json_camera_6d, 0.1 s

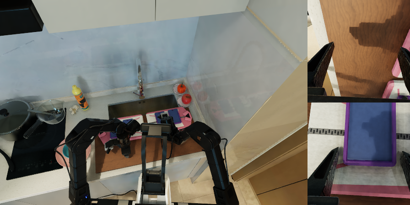R 61 144 1149, -16 -20 96, 98 -18 13, 77. L -149 262 1015, -1 58 81, -20 -80 57, 80. Camera 1071, 1 -57 -82
{"right": {"position": [0.061, 0.144, 1.149], "rotation": [-0.148, -0.962, -0.229, 0.975, -0.181, 0.128], "gripper": 0.077}, "left": {"position": [-0.149, 0.262, 1.015], "rotation": [-0.979, 0.161, -0.127, -0.205, -0.797, 0.568], "gripper": 0.080}}

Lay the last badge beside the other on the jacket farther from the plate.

{"right": {"position": [0.061, 0.127, 1.123], "rotation": [-0.133, -0.959, -0.250, 0.976, -0.171, 0.137], "gripper": 0.077}, "left": {"position": [-0.149, 0.262, 1.015], "rotation": [-0.979, 0.161, -0.127, -0.205, -0.797, 0.568], "gripper": 0.080}}
